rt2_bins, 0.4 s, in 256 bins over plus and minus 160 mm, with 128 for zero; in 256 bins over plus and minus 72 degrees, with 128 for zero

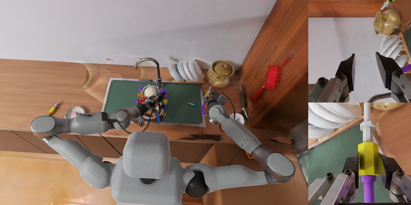R 576 -354 201, 77 -2 -64, -30 -89 -33, 27. L 466 -54 349, 69 -72 -9, -12 1 -99, 29. Camera -163 -35 1227, 55 3 -84, 6 -100 0

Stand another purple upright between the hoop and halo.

0 124 182 155 135 122 128 214 128 66 111 107 117 126 184
